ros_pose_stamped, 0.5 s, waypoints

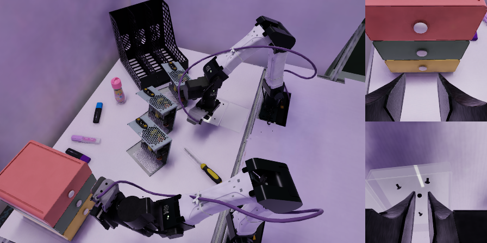R 237 -136 22, 3 9 -100, 98 -22 1, 15. L 404 421 201, 98 -7 -18, -7 -100 0, 38. Camera 84 595 942, 21 -57 -80, -94 -35 0
right_pose: {position: {x: 0.2375, y: -0.1364, z: 0.0216}, orientation: {x: -0.780, y: -0.623, z: -0.040, w: 0.028}}
right_gripper: {position: 0.0147}
left_pose: {position: {x: 0.4044, y: 0.4210, z: 0.2012}, orientation: {x: 0.768, y: -0.027, z: 0.640, w: 0.024}}
left_gripper: {position: 0.0381}

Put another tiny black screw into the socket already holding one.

right_pose: {position: {x: 0.2345, y: -0.1398, z: 0.0148}, orientation: {x: -0.781, y: -0.623, z: -0.025, w: 0.027}}
right_gripper: {position: 0.0138}
left_pose: {position: {x: 0.4043, y: 0.4208, z: 0.2016}, orientation: {x: 0.771, y: -0.024, z: 0.637, w: 0.023}}
left_gripper: {position: 0.0377}
